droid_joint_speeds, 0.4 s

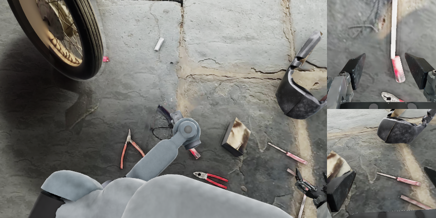R joints -118 55 62 106 37 -9 -24, 313 -464 274, 81 13 -58, 15 -99 -2, 101. L joints 67 -91 -2 -96 -82 19 -87, 309 36 111, 9 3 -100, 67 -74 4, 61. Camera 102 53 1207, 28 9 -96, 31 -95 0

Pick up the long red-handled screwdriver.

[0.00, 0.00, 0.00, 0.00, 0.00, 0.00, 0.00, 0.00, -0.19, 0.01, 0.21, 0.28, -0.26, -0.59, 0.00, 0.45]
